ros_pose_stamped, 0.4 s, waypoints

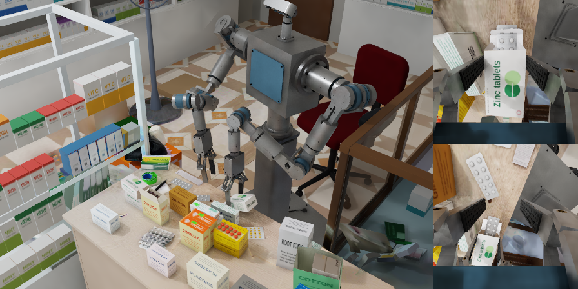R 369 -4 90, -5 18 -98, -86 -50 -5, 62. L 342 146 52, 7 14 -99, -97 -22 -9, 69. Camera 1203 1307 1322, -46 -69 -56, -83 55 0
right_pose: {position: {x: 0.3695, y: -0.0039, z: 0.0903}, orientation: {x: -0.864, y: 0.495, z: 0.070, w: 0.067}}
right_gripper: {position: 0.0620}
left_pose: {position: {x: 0.3421, y: 0.1459, z: 0.0524}, orientation: {x: -0.781, y: 0.620, z: 0.017, w: 0.073}}
left_gripper: {position: 0.0695}

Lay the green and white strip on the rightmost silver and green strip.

right_pose: {position: {x: 0.3651, y: 0.0545, z: 0.0622}, orientation: {x: -0.792, y: 0.591, z: 0.116, w: 0.095}}
right_gripper: {position: 0.0565}
left_pose: {position: {x: 0.3426, y: 0.1443, z: 0.0552}, orientation: {x: -0.779, y: 0.620, z: 0.038, w: 0.088}}
left_gripper: {position: 0.0667}
